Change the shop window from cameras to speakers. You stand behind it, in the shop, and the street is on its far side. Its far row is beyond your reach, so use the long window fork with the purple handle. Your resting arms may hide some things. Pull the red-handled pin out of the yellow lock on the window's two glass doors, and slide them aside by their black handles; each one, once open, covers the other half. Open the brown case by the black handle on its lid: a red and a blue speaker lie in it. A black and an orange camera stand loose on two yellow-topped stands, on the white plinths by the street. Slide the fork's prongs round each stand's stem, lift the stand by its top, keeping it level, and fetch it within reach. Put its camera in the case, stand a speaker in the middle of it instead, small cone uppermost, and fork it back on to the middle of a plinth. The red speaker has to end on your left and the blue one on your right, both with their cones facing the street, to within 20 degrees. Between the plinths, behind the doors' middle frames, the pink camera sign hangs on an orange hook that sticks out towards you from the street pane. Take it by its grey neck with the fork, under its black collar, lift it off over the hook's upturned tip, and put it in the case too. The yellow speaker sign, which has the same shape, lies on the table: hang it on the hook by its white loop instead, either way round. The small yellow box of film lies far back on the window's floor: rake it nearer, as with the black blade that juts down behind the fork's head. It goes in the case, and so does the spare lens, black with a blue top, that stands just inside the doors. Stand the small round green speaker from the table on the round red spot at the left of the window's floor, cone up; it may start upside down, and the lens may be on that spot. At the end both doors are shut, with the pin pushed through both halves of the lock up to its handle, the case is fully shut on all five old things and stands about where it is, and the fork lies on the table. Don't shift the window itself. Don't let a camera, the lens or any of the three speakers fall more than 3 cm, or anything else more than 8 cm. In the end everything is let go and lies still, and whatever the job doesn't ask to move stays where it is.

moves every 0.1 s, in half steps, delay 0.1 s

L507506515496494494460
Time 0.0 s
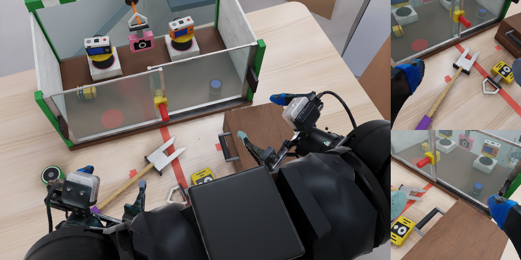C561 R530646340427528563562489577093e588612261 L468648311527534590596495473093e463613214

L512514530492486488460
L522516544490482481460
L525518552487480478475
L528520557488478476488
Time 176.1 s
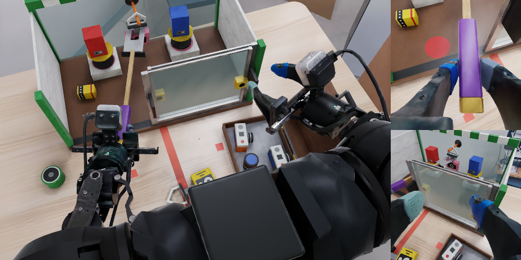C561 R530627349432521570572500570053e595607268 L463667346500552585600500499020e455630249

L503500516
L503500516
L503500516
L502500511
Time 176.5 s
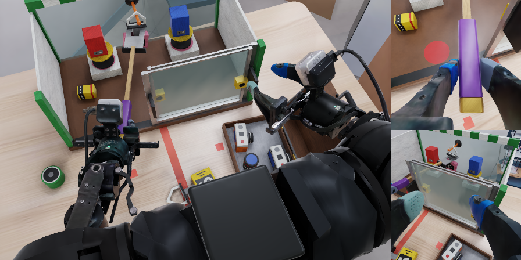C561 R530627349432521570572500570053e595607268 L464667349500552585600500499020e456631251

L502500505
hold
hold
hold
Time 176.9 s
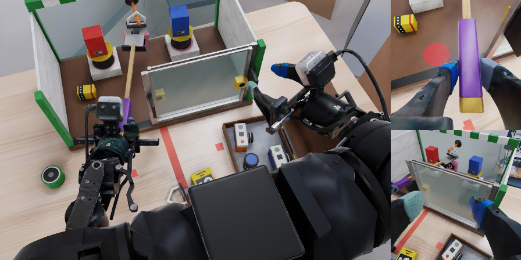C561 R530627349432521570572500570053e595607268 L464667350500552585600500500020e456631252

hold
hold
hold
hold
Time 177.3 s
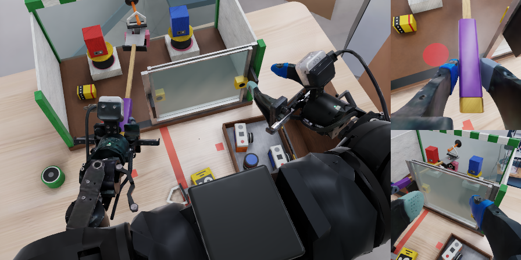C561 R530627349432521570572500570053e595607268 L464667350501552585600500499020e456631253

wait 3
L502486501
L504470501497500501490
L505456504
L503454503
L499472502
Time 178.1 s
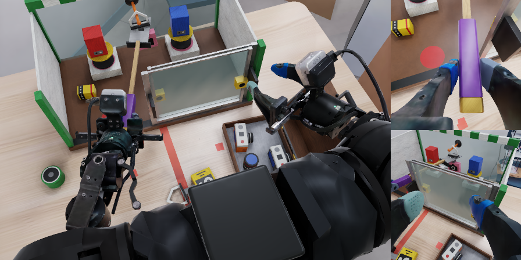C561 R530627349432521570572500570053e595607268 L466662350502554584600499498020e456631253

L501486503
L499494502
L497494501
L497494501
L499494502
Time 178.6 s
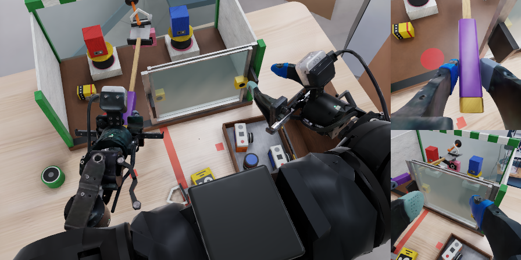C561 R530627349432521570572500570053e595607268 L467660350502554584600500498020e455631253

hold
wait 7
L500498489
L500498478
L504502467
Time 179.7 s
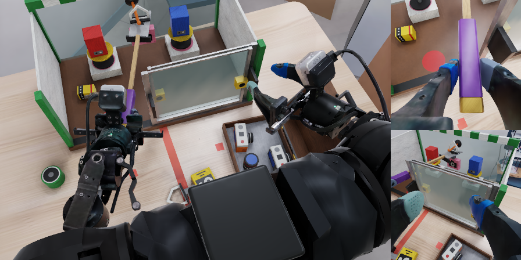C561 R530627349432521570572500570054e595607268 L467659350502553585600500498020e455630252

L508506460
L511504459
L510502461
L508502460
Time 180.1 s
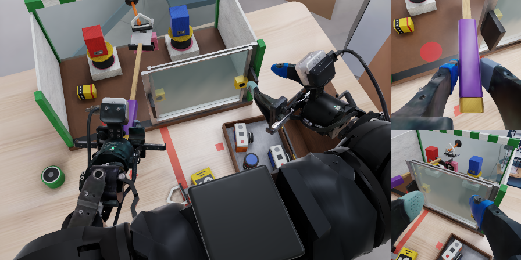C561 R530627349432521570572500570054e595607268 L469659343502553585600499497020e454629246

L508502460
L500504460
L492504459
R492526493498492499484 L475502448500500500490
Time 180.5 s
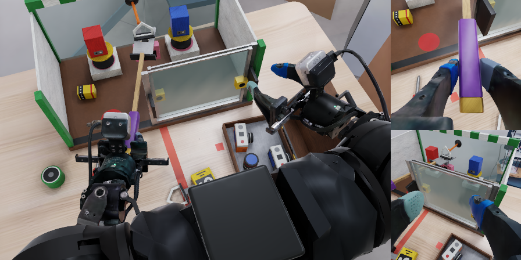C561 R530627349432521570572500570054e595607268 L470659335502553585600500497020e454627239

R484550486497484497484 L466500438500502500490
R487544489495488496491 L473502453
R485544488498486495500 L477502457497504501490
R478556483498480495500 L474498454500506500490
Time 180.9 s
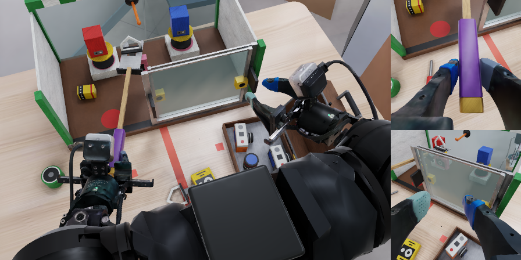C561 R528635346427524564566501575039e594608270 L464659326502552585600501497020e449619230

R479570482496478494500 L463500444497506501490
R486540493500488496500 L478504462
R485540494498488495500 L480502463497504501490
R477554487498482495500 L477498453498506499490
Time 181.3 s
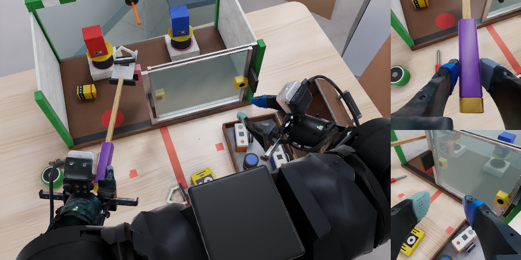C561 R524645343421528555557500582039e593611273 L458658318505552585600501494020e445611224

R476568485496480494500 L467502441497506501490
R485540494499488497500 L481504461e498466478
R484534498501490498500 L479506454496506500490
R476542495499488497500 L472502438496508499490
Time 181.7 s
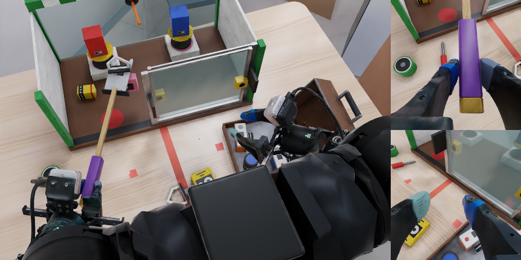C561 R521656341417532545547500588039e591614277 L454656310509551586599500489020e443601219

R477542493497488497500 L470504438495508502490
R476528502500492500500 L473504436495510502490
R474526505500494500500 L475500431496512499490
R474522505e488512527 L475504435496510500490e528474472
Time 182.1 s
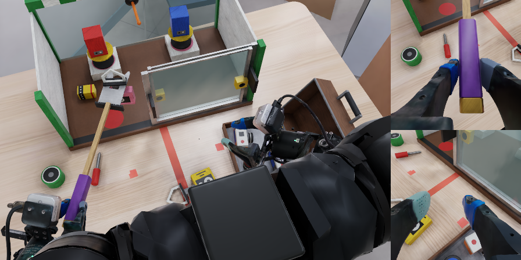C561 R517664339414535538541500591039e588618281 L449655299515550585598500483020e442592215

R485508505e499502525 L483504438495512502490e537486469
R494500504 L487496438497516501490
R502498505 L503496448496520500490
L518498462496520500490e523498485
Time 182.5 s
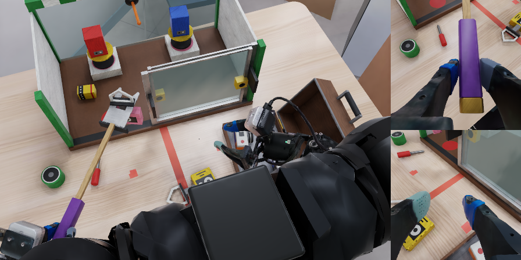C561 R514666339413534536539501592039e586619284 L448654288526551582595501469020e446587211

L538500484498522499490e519512490
L548504503499524497490
L550506521499524497490
L545514523498520499490
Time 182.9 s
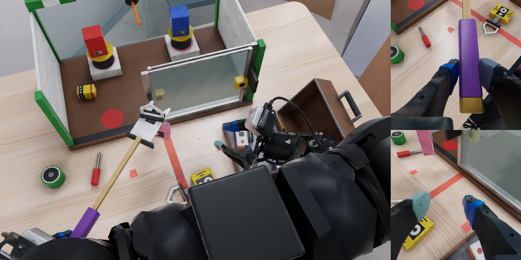C561 R514666339413534536539501592039e587619284 L455654286538552576589502454020e448588210

Re507494511 L535514522498516499490e486524516
Re506494513 L527510519498512499490
L515506512
L512506509499504497490
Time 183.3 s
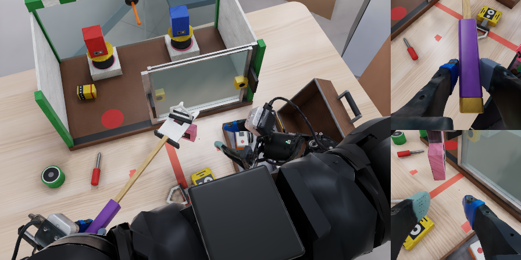C561 R514666339413534536539501592039e587618285 L461656290546552572584502445020e444592214

L512508509498504499490
L510508508e478498518
L510508508498504499490e475494521
L512506507
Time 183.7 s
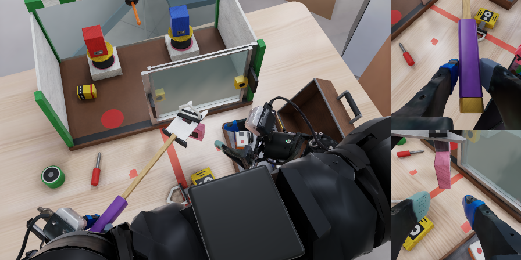C561 R514666339413534536539500592039e587618285 L464657292548552570582501443020e442593216

L510506508499502497490
L508508507498502499490
L503506503
L499506497e490494509
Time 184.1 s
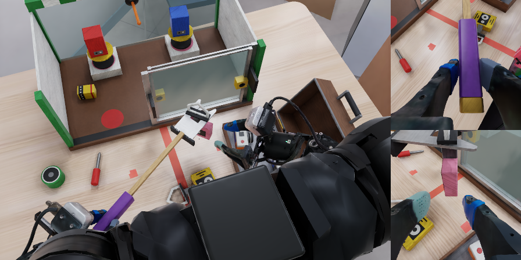C561 R514666339413534536539500592039e587618285 L466657295550552569580501440020e440594218

L497504497e491492507
L500504496
L500504496
L500504496
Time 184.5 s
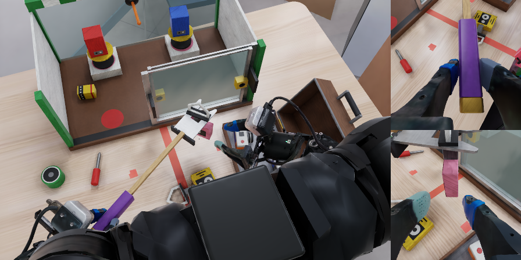C561 R514666339413534537539500592039e587618285 L466657295551552569580502440020e439594219

L500504496
L500504496
hold
hold
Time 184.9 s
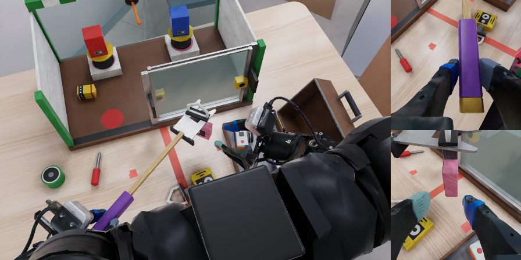C561 R514666339413534537539500592039e587618285 L466658295550552569580501440020e439593219

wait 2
R489504507500498500500
R480508514503498499500
R477508517
R479508509
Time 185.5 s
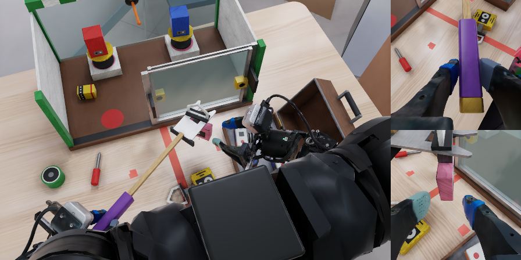C561 R513667342414534537539499592039e586619287 L466658294550552569580501440020e439593219

R483508506
R483510504
R483508504
R485508505
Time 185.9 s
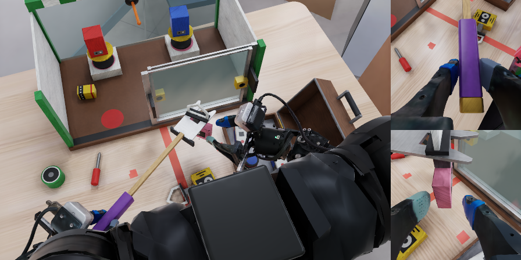C561 R510668343414534537539499592039e583622288 L466658294550552569580501440020e439593219

R485508505
R489506502
R494504500
R497504497
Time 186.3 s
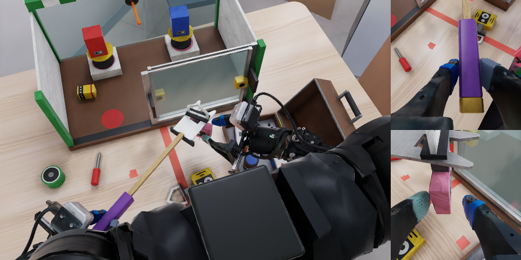C561 R508669344414534537539499592039e581623289 L466658294550552569580501440020e439593219

R499504497501500498470
R497504497501498498470
R498502495500498500483
R499502497500500500492
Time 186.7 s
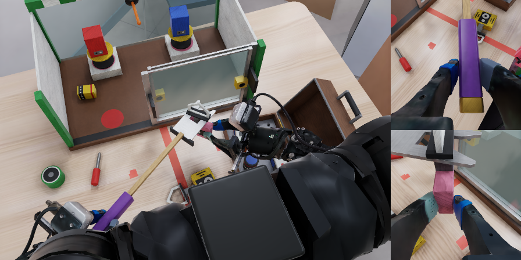C561 R507669344414534537539498592017e581623289 L466658294550552569580501441020e439593219

R501502498498500499492
R500500500500500500492
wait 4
L497506497
L495514492
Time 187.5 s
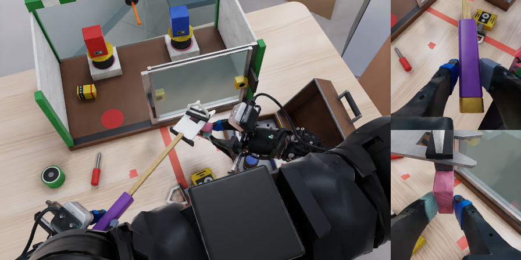C561 R507669344414534537539498592017e581623289 L466658294550552569580501441020e439593219

L482512478
L472506466
L466506455e494468498
L464504454e497472497
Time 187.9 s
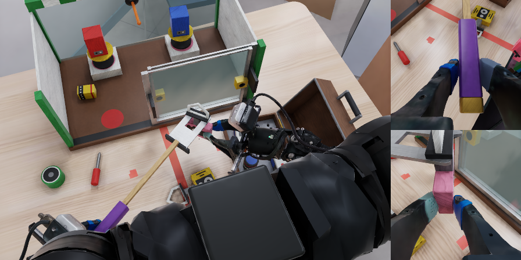C561 R507669344414534537539498592017e581623289 L463659289551551569580500441020e439592218

L466506464
L468506477497496501490
R508498496492504493490 L459508485497494501490
R517496496482510485490 L449512487499492502490
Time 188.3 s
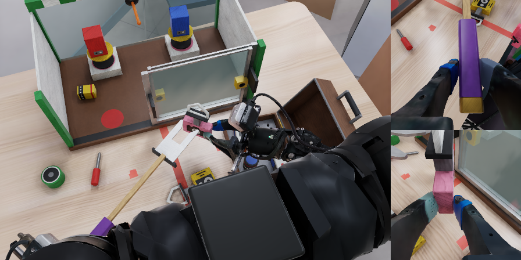C561 R507670344414536537539499592017e581623288 L457660283550551570581500442020e439588218

R522490493480512484490 L434518494499486504490
R528490493480512484490 L427520502499482504490
R524492492484510486490 L437518504499486502490
R526492493481510482490 L445516509499488502490
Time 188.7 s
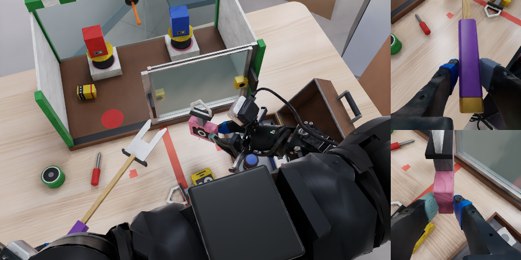C561 R511669342422550537547508588017e585621286 L445663282543552574586500450020e438590219

R529492492475514480490 L448516515499486502490
R533488493476514478490 L467508513501492503490
R531488490476514478490 L487502506e483492517
R531488492474514478490 Le480486518
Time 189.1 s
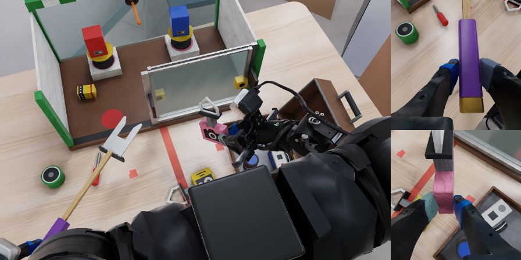C561 R517668340434568533557515581017e587618286 L437665284538553576589501455020e437593221

R530488494474514478490
R531488497476514478490
R530484500478514479490
R529486498476516478490
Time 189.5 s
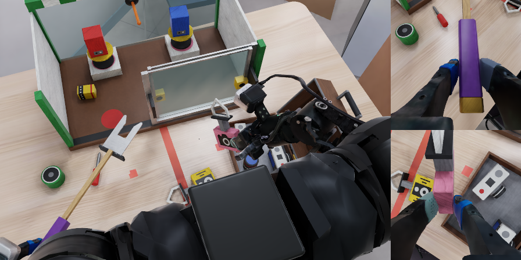C561 R524668337451584523568521570017e588617288 L437665284538552576589501455020e435591223

R528484500476516478490 Le489492513
R527486502478514479490 Le488492515
R527486502478514479490
R529490498476514478490
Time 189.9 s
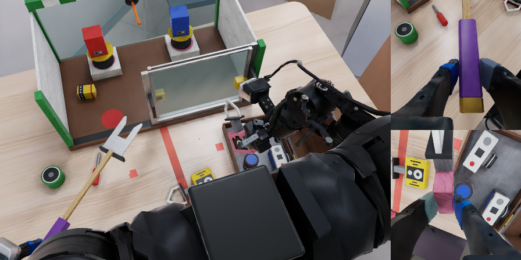C561 R530666335467594511579521557017e587617293 L437665284538553576589501455020e434590224

R530490500476514478490e501480549
R532492501474516478490e502474552
R538490506476514474490
R534492506477514476490
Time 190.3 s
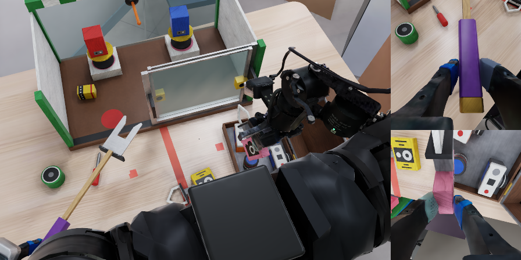C561 R536665333483598493588518544017e587614302 L437665284538553576589501455020e434590224

R529494502478516479490
R528496504482514478490 Le491494512
R524496509488512481490 Le491494512
R517504506487510482490
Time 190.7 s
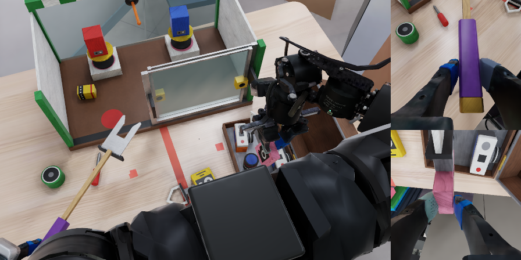C561 R541666331496597477594512533017e586609310 L437665284538553576590501455020e433589225

R514514503487510482490
R509520504492510486490
R499520502495506492490
R497522497496504494490
